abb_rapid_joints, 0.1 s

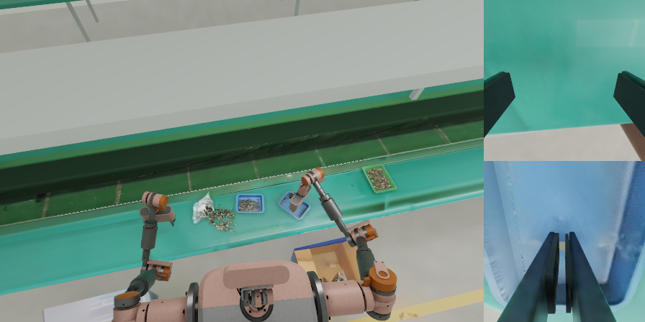R joints 145 -72 -125 -71 41 111 -19, 506 -296 20, 0 0 -100, 71 -70 0, 4. L joints -114 -85 104 -109 -13 132 -19, 446 409 87, -2 0 -100, -1 -100 0, 78. Camera -81 31 1386, 56 -3 -83, -9 -100 -2
T_ROB_R: MoveAbsJ [144.8,-72.1,-125.1,-71.0,41.2,110.6,-18.8], vmax, fine, tool0;
T_ROB_R: g_MoveTo 4.1;
T_ROB_L: MoveAbsJ [-113.6,-85.2,103.8,-109.4,-13.4,132.0,-19.1], vmax, fine, tool0;
T_ROB_L: g_MoveTo 78.0;

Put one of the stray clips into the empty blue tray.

T_ROB_R: MoveAbsJ [144.4,-72.4,-124.3,-70.9,40.5,110.7,-19.2], vmax, fine, tool0;
T_ROB_R: g_MoveTo 24.0;
